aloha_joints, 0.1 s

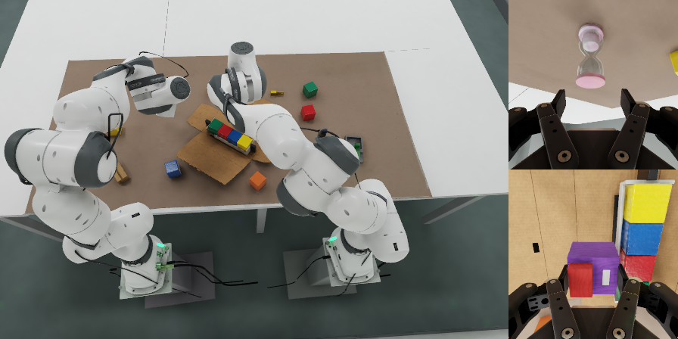R joints -85 -40 109 -100 44 113 138, 500 12 114, 3 4 -100, -82 57 0, 58. L joints 20 0 -39 -132 66 139 70, 589 360 129, 51 50 -70, -70 72 0, 68. Camera -234 -6 1111, 43 -3 -90, -5 -100 1
[0.347, 0.003, -0.688, -2.312, 1.160, 2.420, 1.214, 0.78, -1.484, -0.693, 1.900, -1.747, 0.768, 1.967, 2.411, 0.66]

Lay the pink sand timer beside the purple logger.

[0.346, 0.021, -0.690, -2.300, 1.155, 2.416, 1.219, 0.78, -1.484, -0.693, 1.900, -1.747, 0.768, 1.967, 2.411, 0.20]
